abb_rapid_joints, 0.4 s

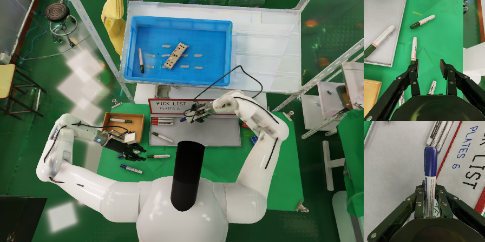R joints 107 -61 -78 75 -92 -67 13, 466 -53 102, 15 39 -91, 85 42 32, 17. L joints -90 24 62 -63 60 99 -9, 219 209 139, -19 -68 -71, -93 -11 36, 46. Camera 32 10 1247, 33 -1 -94, 1 -100 1
T_ROB_R: MoveAbsJ [107.3,-61.0,-77.9,75.0,-91.6,-67.5,12.9], vmax, fine, tool0;
T_ROB_R: g_MoveTo 16.5;
T_ROB_L: MoveAbsJ [-89.7,24.0,61.8,-63.2,59.7,99.0,-9.5], vmax, fine, tool0;
T_ROB_L: g_MoveTo 46.1;

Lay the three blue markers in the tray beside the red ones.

T_ROB_R: MoveAbsJ [106.9,-73.8,-83.7,67.4,-101.0,-70.4,46.2], vmax, fine, tool0;
T_ROB_R: g_MoveTo 0.0;
T_ROB_L: MoveAbsJ [-90.6,20.8,66.9,-71.1,70.2,97.0,10.0], vmax, fine, tool0;
T_ROB_L: g_MoveTo 46.0;
